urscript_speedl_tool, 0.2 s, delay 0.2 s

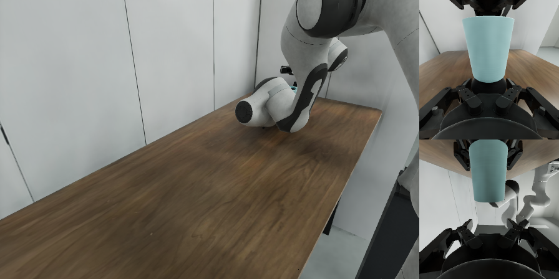R 309 252 971, -66 -14 -74, 75 0 -66, 85. L 307 426 968, 63 35 70, 74 0 -67, 85. Camera 447, 0 48 88, 100 1 0

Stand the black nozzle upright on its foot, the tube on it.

speedl(in_tool([0.000, 0.000, 0.000, 0.00, 0.00, 0.00]), a=5) # right
rq_move(0) # right
speedl(in_tool([0.019, 0.001, -0.145, 0.00, 0.00, 0.00]), a=5) # left
rq_move(0) # left
